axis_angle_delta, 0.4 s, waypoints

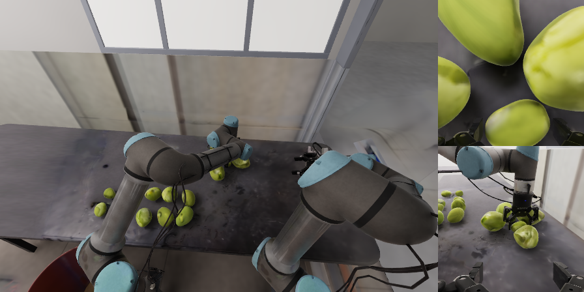R 531 -352 191, 29 83 -47, 95 -32 1, 87. L 677 -29 20, -4 2 -100, 99 -14 -4, 88. Camera -102 -17 949, 70 4 -71, 6 -100 1

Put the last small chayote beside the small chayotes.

right position: 0.0 0.0 0.0; gripper: 8.7
left position: 0.0 0.1 -0.4; rotation: 0.21 -0.54 -0.81 0.1
